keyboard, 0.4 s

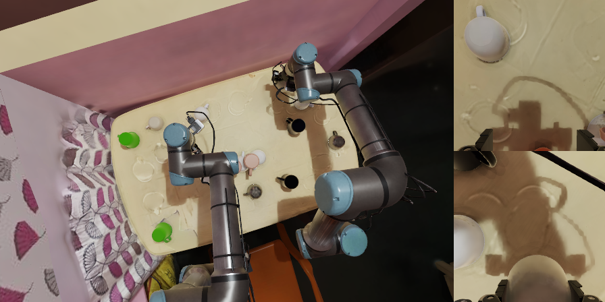R 277 1095 372, 0 100 0, -98 0 21, 66. L -148 1023 85, 0 100 0, 70 0 -72, 87. Camera 1162, 1 100 5, 100 -1 0

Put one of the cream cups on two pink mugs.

R> a53 r24 s103 e6 x32 L> a95 f25 w52 e3
